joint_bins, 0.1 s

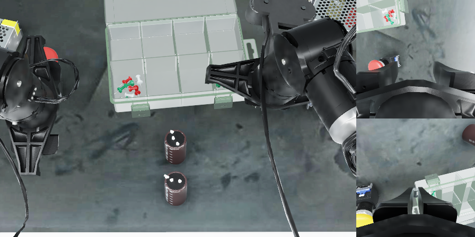R joints 23 121 -113 0 68 28, 465 -112 70, 33 13 -94, 8 98 17, 7. L joints -19 110 -99 0 67 -107, 425 157 89, 32 -9 -94, -95 2 -32, 60. Camera 0 1 853, 48 -1 -88, -1 -100 0

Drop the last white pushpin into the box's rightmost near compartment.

128 128 128 128 128 128 0 128 128 128 128 128 128 178
